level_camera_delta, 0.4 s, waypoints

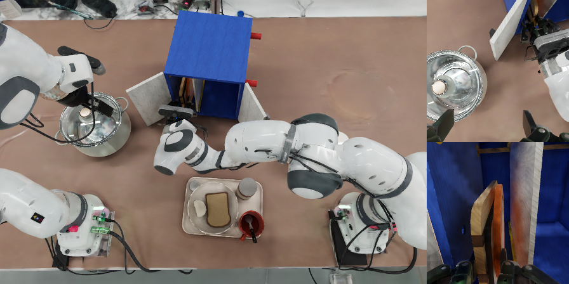R -121 924 535, 14 29 95, 99 2 -15, 27. L -342 665 351, 7 98 16, 91 0 -40, 85. Camera 1036, 0 94 35, 100 0 0

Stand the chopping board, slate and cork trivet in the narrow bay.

R505503519499499497473 L500500500500500500500
